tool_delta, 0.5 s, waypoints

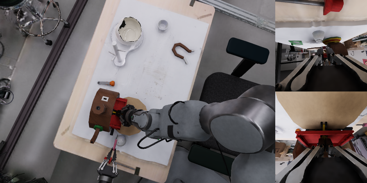R -91 937 28, -56 82 13, -23 0 -97, 5. L -104 964 -141, 20 48 86, -97 -3 24, 9. Camera 1037, 1 99 13, 100 -1 0

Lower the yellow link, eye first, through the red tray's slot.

R501499498500499500495 L478500540500500500491
